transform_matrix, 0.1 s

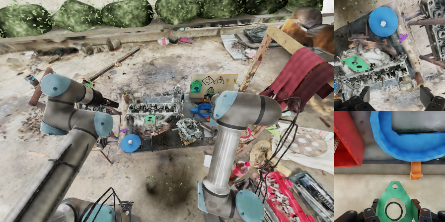R 764 -385 98, 81 -13 -57, 16 99 0, 56. L 480 285 376, 48 -23 -85, 42 91 0, 82. Camera -43 26 924, 63 -4 -77, -8 -100 -2
right matrix: -0.562 0.156 0.812 0.764 0.091 0.988 -0.127 -0.385 -0.822 0.003 -0.570 0.098; gripper: 0.056
left matrix: -0.770 0.421 0.478 0.480 0.356 0.907 -0.226 0.285 -0.529 -0.004 -0.849 0.376; gripper: 0.082

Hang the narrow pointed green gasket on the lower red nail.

right matrix: -0.562 0.156 0.812 0.768 0.092 0.988 -0.127 -0.385 -0.822 0.003 -0.570 0.098; gripper: 0.016
left matrix: -0.771 0.421 0.478 0.480 0.356 0.907 -0.226 0.285 -0.529 -0.004 -0.849 0.377
